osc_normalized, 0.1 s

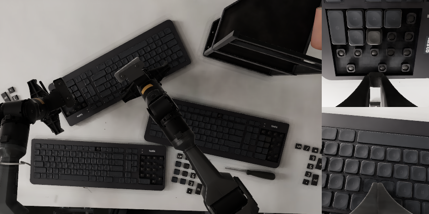R 491 96 25, 42 34 -84, 62 -78 0, 0. L 383 344 41, -1 1 -100, -88 -47 1, 14. Camera 470 14 872, -10 2 -99, 3 -100 -2

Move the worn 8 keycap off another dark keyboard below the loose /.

[0.000, 0.000, 0.000, 0.000, 0.000, 0.000, 1.00, -0.025, 0.136, -0.001, -0.003, 0.003, -0.005, 1.00]
